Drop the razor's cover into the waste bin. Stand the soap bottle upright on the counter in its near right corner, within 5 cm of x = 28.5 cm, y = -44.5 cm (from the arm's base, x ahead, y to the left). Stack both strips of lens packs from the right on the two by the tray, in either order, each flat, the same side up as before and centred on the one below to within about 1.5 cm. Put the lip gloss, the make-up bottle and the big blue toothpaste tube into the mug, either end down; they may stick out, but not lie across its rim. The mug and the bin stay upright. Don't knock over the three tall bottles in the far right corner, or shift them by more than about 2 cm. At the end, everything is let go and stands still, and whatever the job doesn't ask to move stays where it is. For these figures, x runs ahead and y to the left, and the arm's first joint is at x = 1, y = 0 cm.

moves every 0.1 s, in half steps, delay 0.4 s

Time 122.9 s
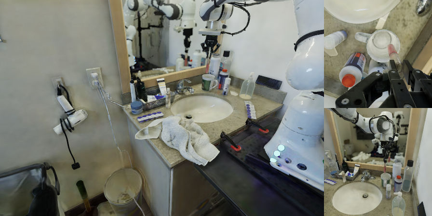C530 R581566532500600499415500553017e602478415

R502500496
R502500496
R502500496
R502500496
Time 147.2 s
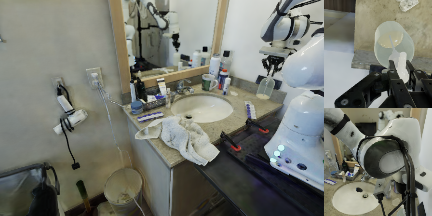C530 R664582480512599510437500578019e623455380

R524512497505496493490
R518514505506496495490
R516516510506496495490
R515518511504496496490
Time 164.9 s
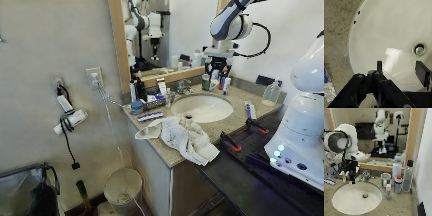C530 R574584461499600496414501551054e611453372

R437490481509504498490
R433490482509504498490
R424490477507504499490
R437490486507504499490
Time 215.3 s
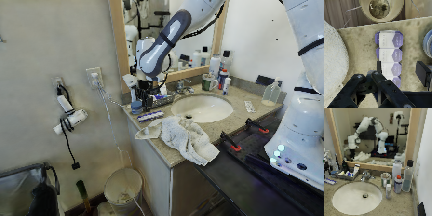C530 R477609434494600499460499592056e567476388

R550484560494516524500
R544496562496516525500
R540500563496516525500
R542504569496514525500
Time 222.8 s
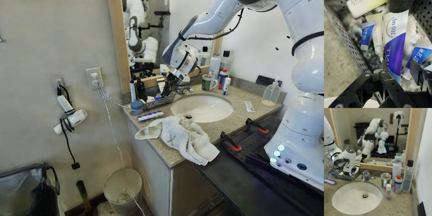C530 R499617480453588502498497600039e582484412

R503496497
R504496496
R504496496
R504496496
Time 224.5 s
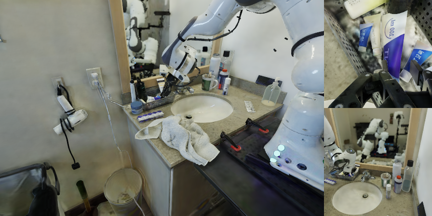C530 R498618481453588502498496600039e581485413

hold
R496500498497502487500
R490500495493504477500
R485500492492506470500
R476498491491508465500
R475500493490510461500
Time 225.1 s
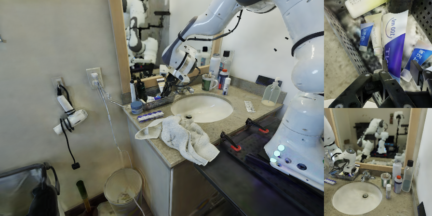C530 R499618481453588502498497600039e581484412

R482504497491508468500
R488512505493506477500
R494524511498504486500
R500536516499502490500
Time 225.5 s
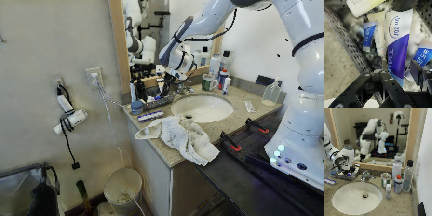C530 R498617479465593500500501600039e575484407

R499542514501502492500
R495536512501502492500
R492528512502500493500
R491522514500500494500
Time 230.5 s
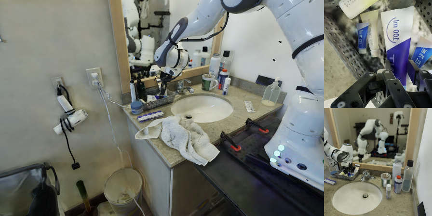C530 R497617480476597498504503600031e569486404

R567398489514486480490
R587406490519480473490
R603410492522476467490
R609412494525474465490
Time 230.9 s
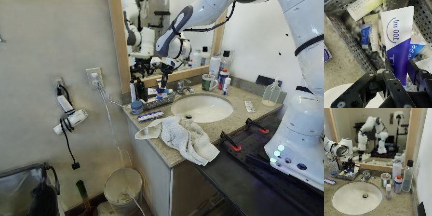C530 R499603481477597498503502600031e574478400

R613414499525474465490
R615416503526472466490
R604426509525474468490
R594436513523474469490
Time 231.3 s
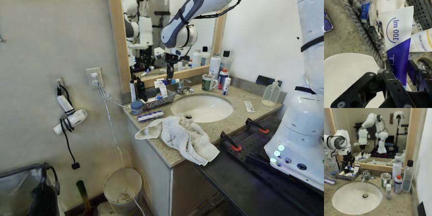C530 R509590481488599505494494600031e578470393

R573452513519480476490
R560460516520478474490
R554466522523476472490
R554466527525472468490
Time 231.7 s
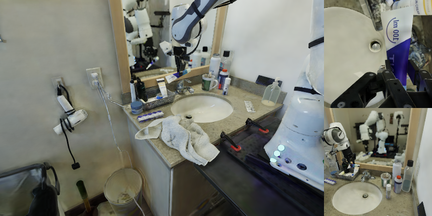C530 R528577484508598520477482596031e587462384

R553468530526470466490
R555468535528470465490
R554468537528470465490
R553470542528470465490
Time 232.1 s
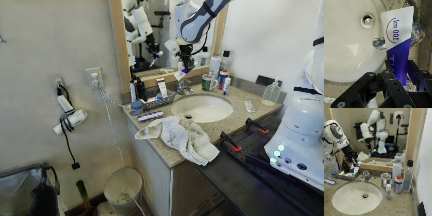C530 R540572487519593532464476590031e593459381

R552470544528470465490
R552472547528470465490
R551472549526470463490
R551474549526470463490
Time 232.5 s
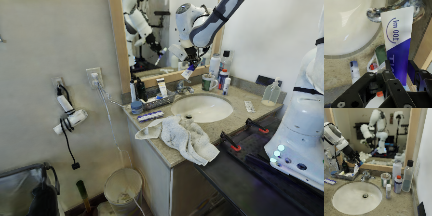C530 R549568492530582548446473580031e595458379

R549472550526470463490
R551472551526470463490
R551472551528472462490
R550474554528472462490
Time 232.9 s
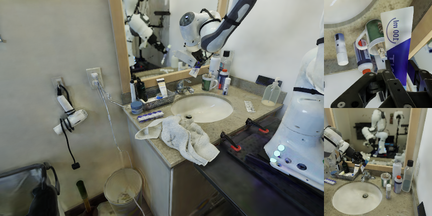C530 R559566498536568564431474567031e597457379

R549476555529472461490
R549482561528472462490
R551490567528474462490
R549500571523480469490
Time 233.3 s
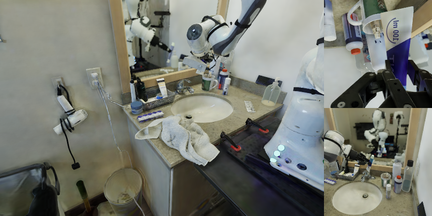C530 R568564504537552577417480553031e598457380

R545506572517484474490
R534508569514488480490
R518502556510492484490
R509500556511494485490
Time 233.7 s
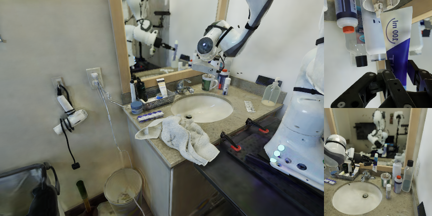C530 R577562511532534588408488538030e597457381

R505500554509494486490
R505500554509494486490
R507500553508494488490e481522536
R507500550508496488490e485520534
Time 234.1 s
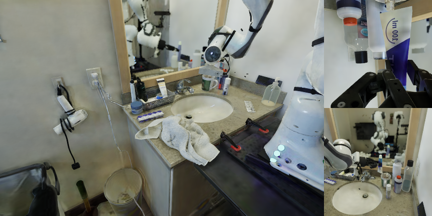C530 R583564516530528591406493533030e595459384

R504500547506496489490
R503500546506496489490
R500502543508494491490
R496500538506496492490
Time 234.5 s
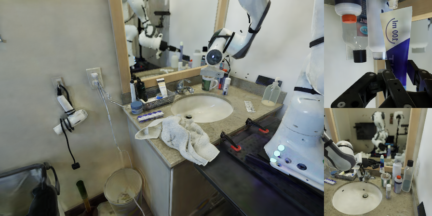C530 R585565519529524593405495531030e593461387

R494500535506496492490
R490500531503498492490
R488498529505498493490e494512521
R490498528505498493490e494512521
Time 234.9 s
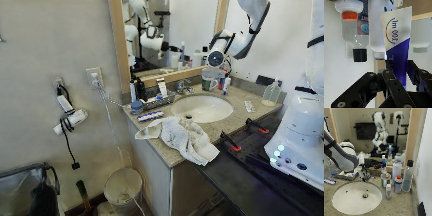C530 R587565522528522593405496529030e593462389

R493496528503498492490
R496498525502498493490
R496500517500498494490
R495500510
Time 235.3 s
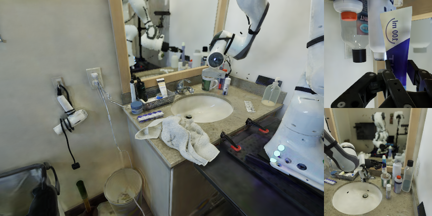C530 R587566523528521594404496529030e592462390

hold
hold
R502498496
R503498495
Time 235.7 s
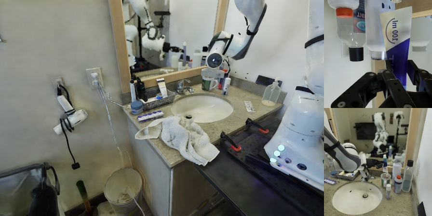C530 R586565526527519594404497528030e592464392

R503498495
R502498496
R502498496
R502498496
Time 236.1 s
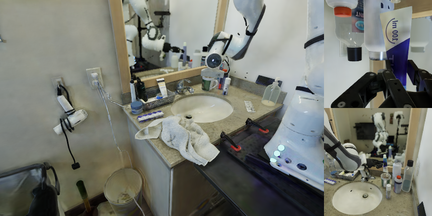C530 R586565526527519594404499528030e591464392

R502498496
R502498496
R502498496
R502498496
R502498496
R502498496
R502500496
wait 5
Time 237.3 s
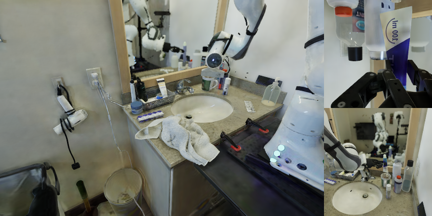C530 R586565526527519594404499528030e592464392

R503528500498500507490
R506558498498500513490
R504586499498500513490
R505604503499500511490
R505594509501502507490
R502592509502502506490
R495584510502502506490
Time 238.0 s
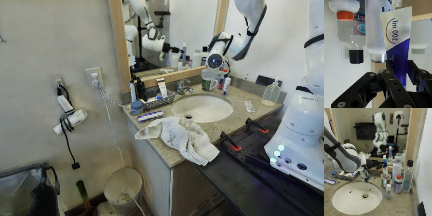C530 R587568525527521594404497528030e593464393

R491582508501500507490
R493592507498500507490e514548567
R496592504494500508490
R499600501492502509490
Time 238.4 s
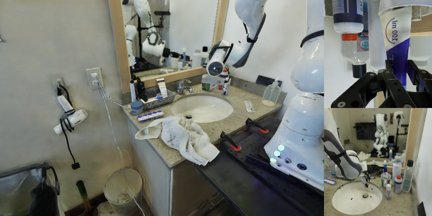C530 R588577524527521594404496528030e598467401

R499604499490502509490
R500610497488502508490e512550564
R502616496488502508490e516552566
R504620496487502509490
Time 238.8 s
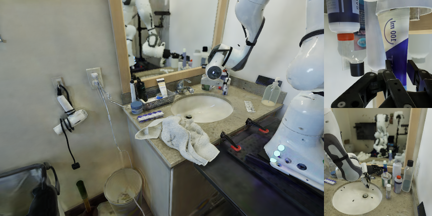C530 R587578526526517595404496527030e600468404

R506614498488504508472
R500578506494502508475
R494546511498502507477e516534539
R494532511501502507477e517526531
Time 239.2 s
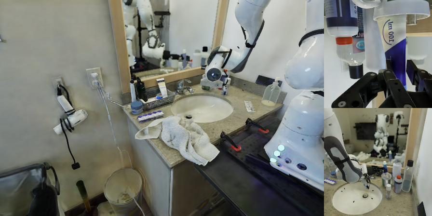C530 R586580526525516595404495526028e602470406

R496526511501502507478
R499526508
R498528507
R495526507
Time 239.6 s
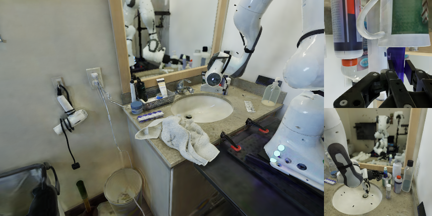C530 R588591524526522594404496527023e603474411

R497520505
R498512504
R500504503
hold
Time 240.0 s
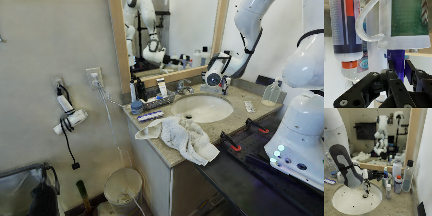C530 R588592525526522594404495528022e605475413

R501494499
R500494497
R502494496
R502494496
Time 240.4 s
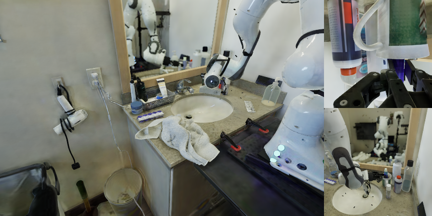C530 R587595526526522594404494528022e605477415

R502494496
R502494496
R502494496
R502494496
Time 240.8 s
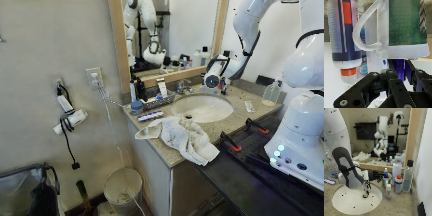C530 R587595526526522594404493528022e605477415

R502496496
R500496494
R500498494
R502500496
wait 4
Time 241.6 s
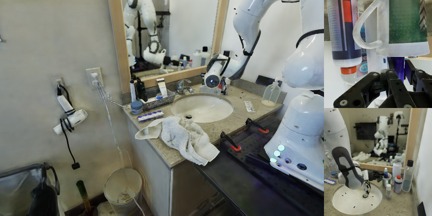C530 R587594526526522594404493528022e605477415

hold
R499500501500500500532
R499500501500500500532
R499500501500500500532
R499502501500500500524e512502505
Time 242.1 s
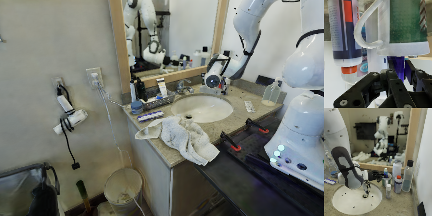C530 R587594525526522594404493528022e605476415

R493490474500500500515e515488490
R486478448500500500507
R488474441
R494464430493500498500
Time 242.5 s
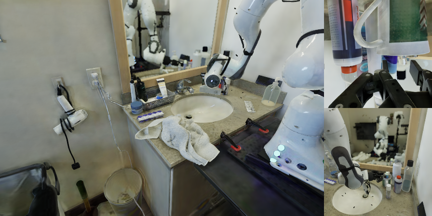C530 R587594525526522594404493528043e605476414

R505456424486502499500e521440430
R517456426472504501500e531430414
R527458431459504502500
R536458439450502504500
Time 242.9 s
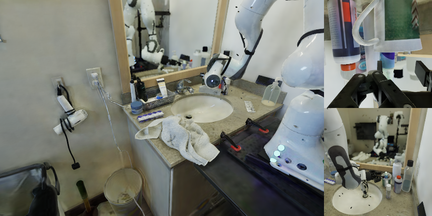C530 R585592521524523594404492526054e607474412

R538456443449500505500
R538458443449500505500
R536462444449500505500
R539470442447500507500
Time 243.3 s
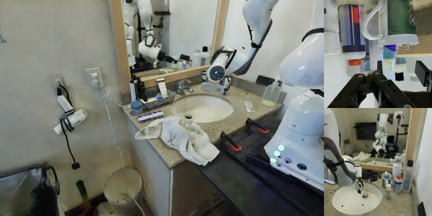C530 R586588511523536590404493527054e610466403

R542476445447498507500
R549482441448498511500
R552488441451498511500
R540490454465498509500
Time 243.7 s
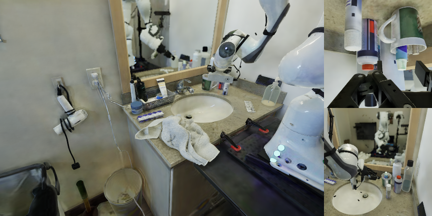C530 R591584504522557579404497529054e613459391

R538494456470496508500
R528494465477496507500
R531496462477496507500
R532494467480496507500
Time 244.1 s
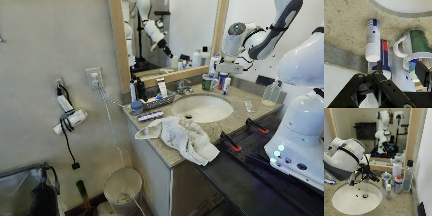C530 R599583495518579559405500530054e615456382

R526494475484496506500
R532494469483498507500
R527496473484498506500
R538500458475496508500
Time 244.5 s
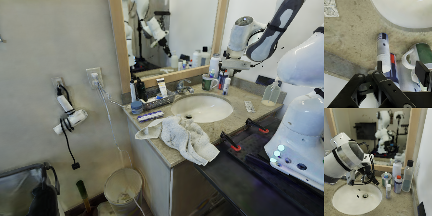C530 R603583489516586548405501530054e616454378

R535500461477496507500
R546504449470496508500
R551508439463496509500
R540506449468496509500
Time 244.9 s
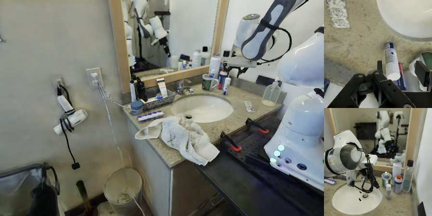C530 R609584484512592539405500530054e615453374

R540512451465496512500
R543518454459496514500
R530514471467496514500
R532526482475496511500
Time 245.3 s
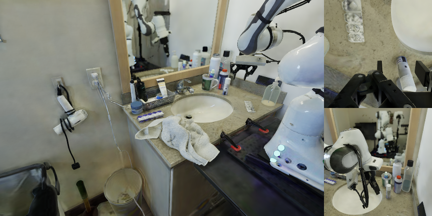C530 R616586478509596526405501531054e615453371

R533542486482496510500
R538554485484496509500
R537560491488496508500
R531558499491496508500
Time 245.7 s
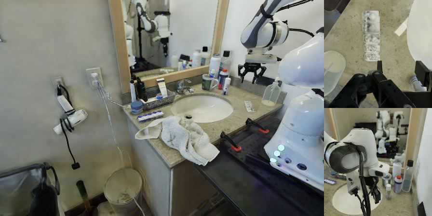C530 R625588468505599509405502531054e616452369

R524550509495496507500
R517544517500498506500
R514536519
R511532522
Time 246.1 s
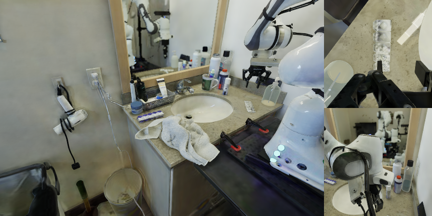C530 R631593464503600502405502530054e618453373

R510528520
R510526520
R512526519
R512526519
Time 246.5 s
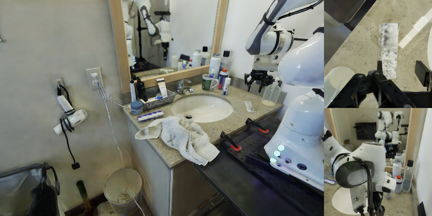C530 R634599462502600499405502530054e620454378

R509520519
R506516519
R503512521
R503508521
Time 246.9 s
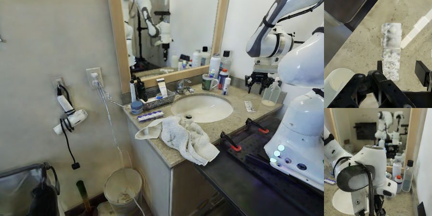C530 R635602462502600499405502530054e620455380

R503508521
R502508520
R502508520
R502508514
